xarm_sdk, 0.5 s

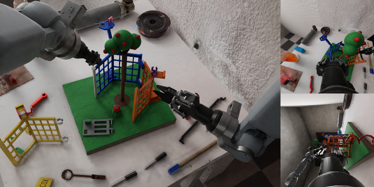R 486 -107 165, 76 64 13, 11 8 -99, 27. L 632 31 188, 29 -49 -82, -85 -53 1, 16. Camera 66 184 845, 51 -28 -81, -38 -92 8
right.set_servo_cartesian([485.6, -106.8, 165.0, -82.3, -0.5, -50.1])
right.set_gripper_position(229)
left.set_servo_cartesian([632.0, 31.4, 188.1, 179.4, -34.6, -57.9])
left.set_gripper_position(136)

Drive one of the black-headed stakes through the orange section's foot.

right.set_servo_cartesian([450.8, -123.2, 169.7, -97.2, 11.0, -57.2])
right.set_gripper_position(244)
left.set_servo_cartesian([629.2, 34.4, 191.4, 179.2, -34.4, -57.9])
left.set_gripper_position(138)
